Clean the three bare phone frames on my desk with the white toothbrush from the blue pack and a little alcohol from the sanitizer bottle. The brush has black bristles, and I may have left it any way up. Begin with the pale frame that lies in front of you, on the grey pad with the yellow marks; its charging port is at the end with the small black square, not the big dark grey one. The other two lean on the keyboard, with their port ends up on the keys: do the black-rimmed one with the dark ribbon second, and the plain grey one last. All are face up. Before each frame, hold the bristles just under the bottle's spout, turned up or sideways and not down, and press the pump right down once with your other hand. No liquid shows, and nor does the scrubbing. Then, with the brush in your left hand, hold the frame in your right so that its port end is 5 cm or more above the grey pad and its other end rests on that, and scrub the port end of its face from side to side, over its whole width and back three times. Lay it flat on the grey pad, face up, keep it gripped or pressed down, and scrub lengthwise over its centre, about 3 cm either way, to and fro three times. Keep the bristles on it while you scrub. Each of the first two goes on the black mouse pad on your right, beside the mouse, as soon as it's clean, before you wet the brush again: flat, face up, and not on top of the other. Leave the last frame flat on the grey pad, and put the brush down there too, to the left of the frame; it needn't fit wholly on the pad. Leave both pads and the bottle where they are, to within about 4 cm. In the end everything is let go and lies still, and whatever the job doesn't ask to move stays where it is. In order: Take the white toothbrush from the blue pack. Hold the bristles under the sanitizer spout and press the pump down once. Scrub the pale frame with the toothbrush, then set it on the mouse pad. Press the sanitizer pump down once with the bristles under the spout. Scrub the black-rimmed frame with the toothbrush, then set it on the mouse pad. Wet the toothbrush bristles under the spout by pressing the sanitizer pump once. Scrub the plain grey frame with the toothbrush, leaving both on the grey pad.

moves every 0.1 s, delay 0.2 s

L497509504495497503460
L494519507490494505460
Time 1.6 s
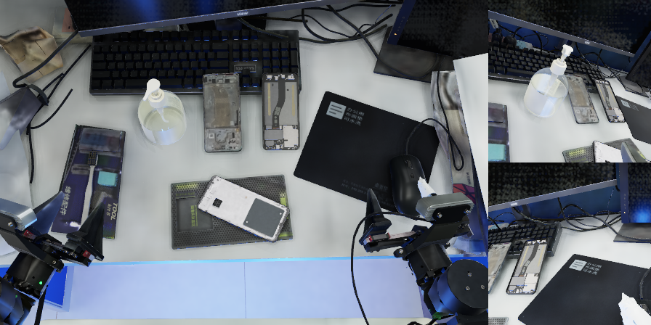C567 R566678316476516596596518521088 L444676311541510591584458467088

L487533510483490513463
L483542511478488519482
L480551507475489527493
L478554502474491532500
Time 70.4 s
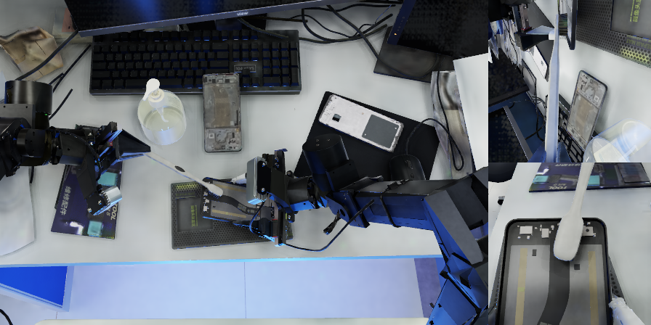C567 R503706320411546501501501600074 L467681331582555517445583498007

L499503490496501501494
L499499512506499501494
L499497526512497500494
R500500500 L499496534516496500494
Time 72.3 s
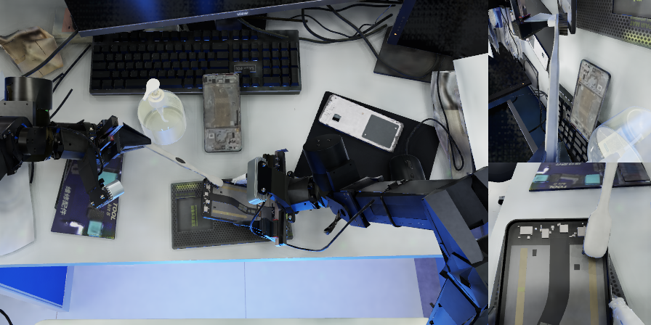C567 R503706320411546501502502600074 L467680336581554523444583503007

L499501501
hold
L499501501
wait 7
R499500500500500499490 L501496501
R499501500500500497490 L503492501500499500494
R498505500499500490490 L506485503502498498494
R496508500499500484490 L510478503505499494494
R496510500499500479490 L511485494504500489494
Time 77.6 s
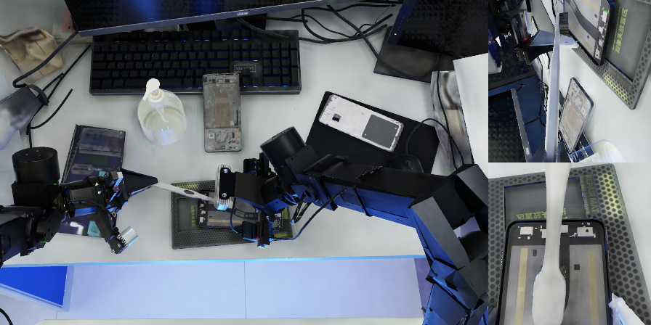C567 R501715319438578499502503600074 L469696325585538535459591501007

R503501499 L500510500
R503501499 L499509501
R503501499 L492507501498498499494
R503501499 L485508500496496499494
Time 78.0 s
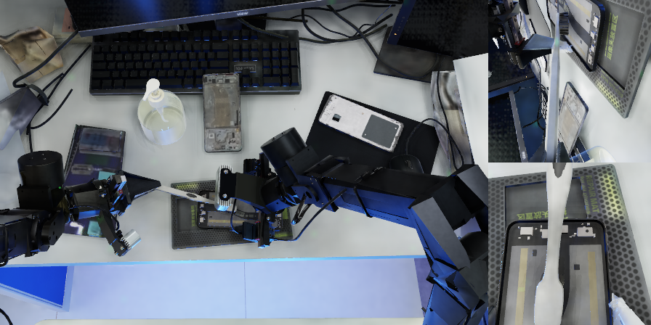C567 R501715319437578499502502600074 L470698325586538535460591501007

R503501499 L507503500501501502494
R503501498 L533499499507507506494
R502501499 L546496501511509508494
L545496503512507508494
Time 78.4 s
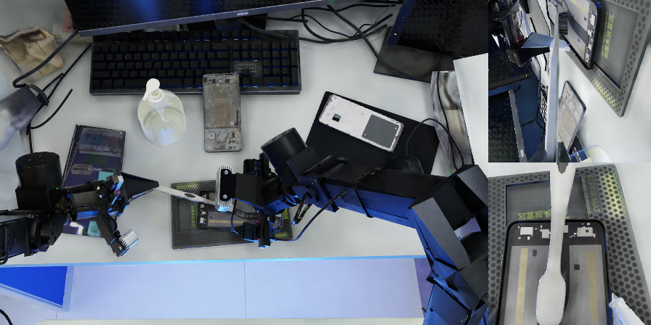C567 R502715319437578499501501600074 L474698324587537532459591505007

L525500503507503505494
L506504503502499503494
L479508503496494500494
L459512504491490498494
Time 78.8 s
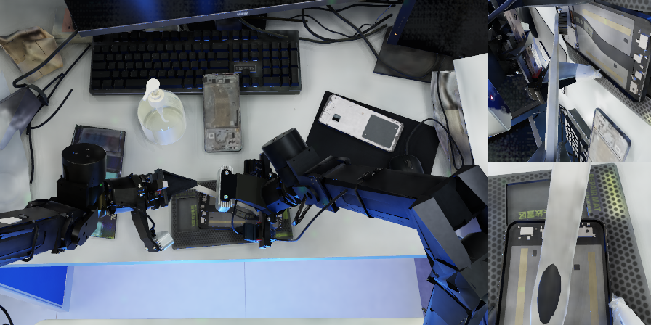C567 R502715319437578499501501600074 L485696324588538528456588518007

L449513502488488496494
L450513500487488496494
L470509498492493498494
L489505498497498500494
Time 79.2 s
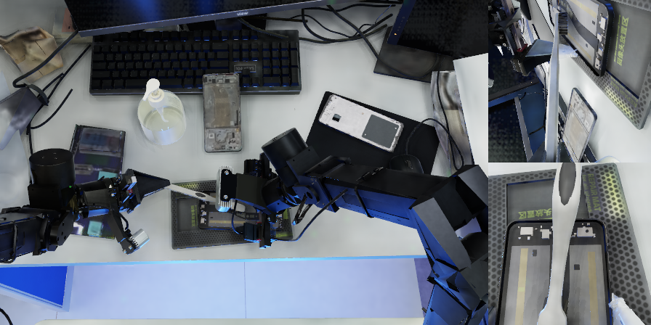C567 R502715319437578499501502600074 L471698325586537534460592503007

L517501499504504504494
L536498499508507506494
L545496501511508508494
L545496503511507508494
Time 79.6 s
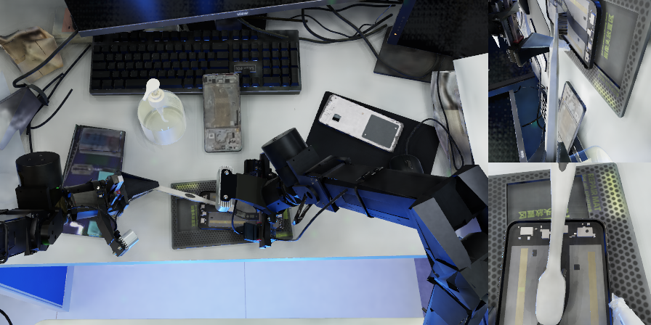C567 R502715319438578499501502600074 L471698324587537533460592503007

L526500503507503506494
L506504503503499503494
L478509503496494500494
L459512503491490498494
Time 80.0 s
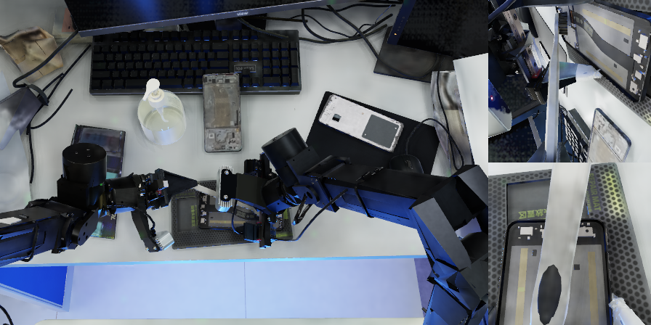C567 R502715319438578499501502600074 L486696324588538528456588518007

L449513502488488496494
L450513500487488496494
L470509499492493498494
L489506498497498500494
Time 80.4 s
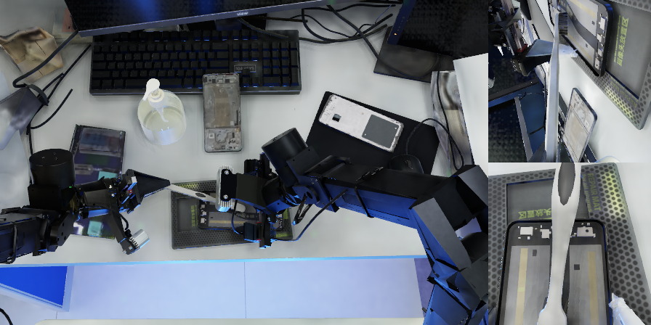C567 R502715319438578499501502600074 L469699325586537535461592500007

L517501498504504504494
L536498499508507506494
L545496501511508508494
L544496503511507508494
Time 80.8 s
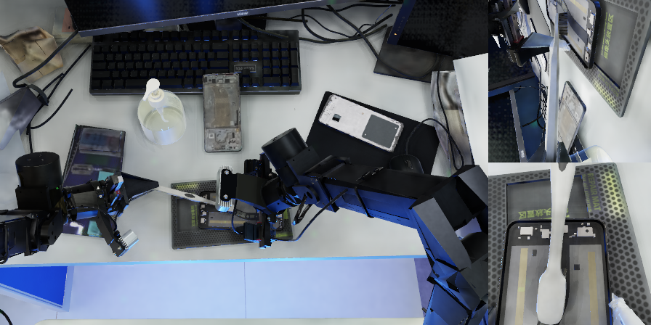C567 R502715319438578499501502600074 L471698324587537533460592503007

L525500503507503506494
L507504503503499504494
L479509503496494500494
L459512504491490498494
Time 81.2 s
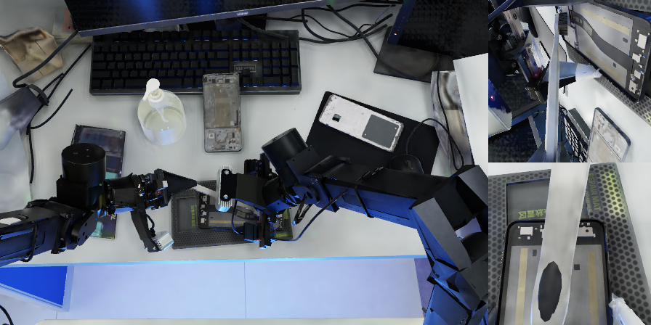C567 R502715319438578499501502600074 L485696324588538528456588518007

L451513502488488496494
L453513500488489496494
L472509499493494498494
L490505498497498500494
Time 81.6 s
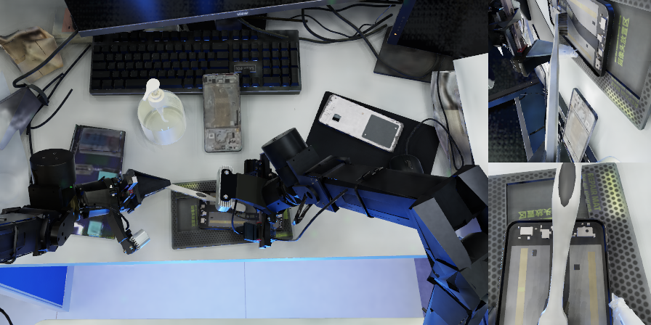C567 R502715319438578499501502600074 L472698325586537534460591504007

L499504498
L499504498
L499504498
L499504498
L499504498
L499504498
L499503499
L499503499
L499503499
L499503500
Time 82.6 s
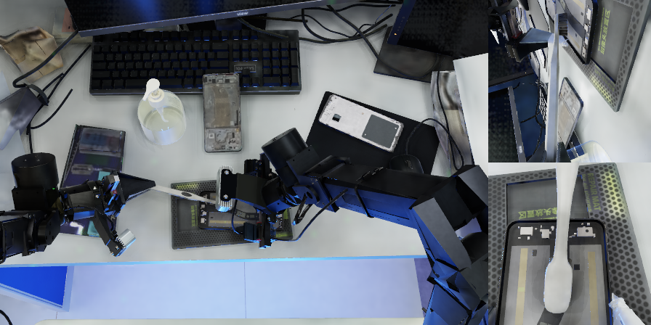C567 R502715319438578499501502600074 L467699325586537536461592499007

L499502500
hold
hold
L495492501
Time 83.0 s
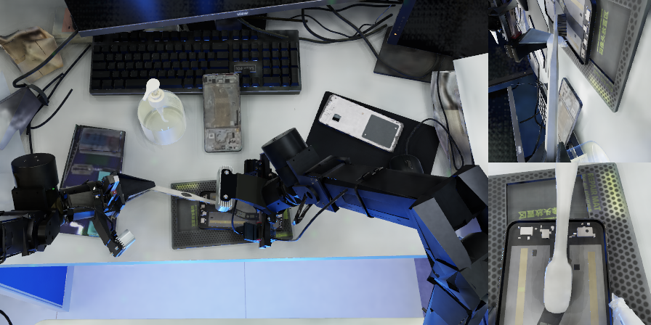C567 R502715319438578499501502600074 L467699325586537536461592498007

L491483501
R500498500 L483478502496495497494
R500496500 L479474504493491492494
R500483500 L478483502485483484494
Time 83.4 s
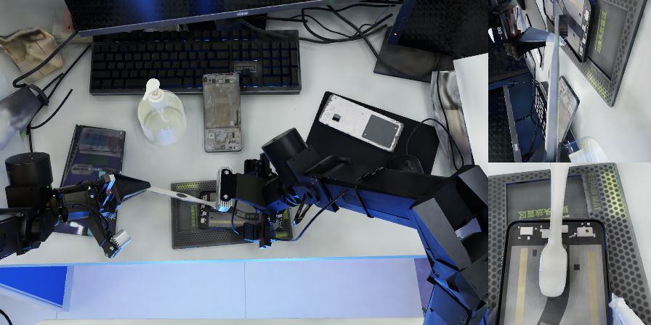C567 R502715319438578499501502600074 L464698324584540536459591494007

R499471501 L479492500479478478494
R507467507501501503490 L481496500476474475494
R512464515503502506490 L483492501477473475494
R531473524504504507490 L485490500477472475494
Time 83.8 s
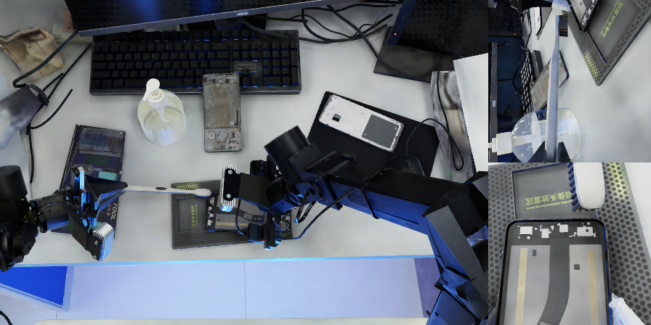C567 R506711318443582498505506600074 L454697323578536551485590459007

R544481530505504507490 L486490499476472476494
R549486531505504507490 L490488498477473477494
R546486529505503507490 L493487498477474478494
R546485530506503507490 L497486497475473477494
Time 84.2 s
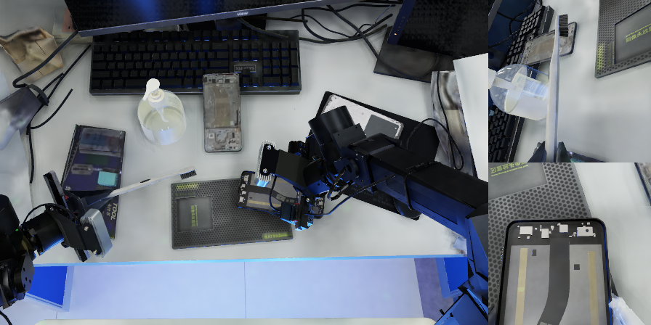C567 R527708328444583505519507598074 L449697320566536567528570435007

R549485534507504507490 L499485496474472475494
R541490530507502506490 L500483496473471475494
R529494525507500506490 L501479499472470475494
R509498517507497507490 L503474502473470475494
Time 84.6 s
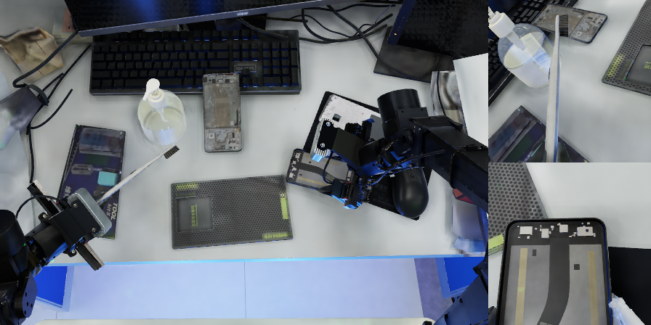C567 R546708336444582511529507595074 L448694318553543574562541432007

R496502513507496507490 L504472504473469475494
R489503511508496506490 L505472510478473478494
R490503511508497506490 L506473515482476481494
R492499512508497505490 L507480518492486487494
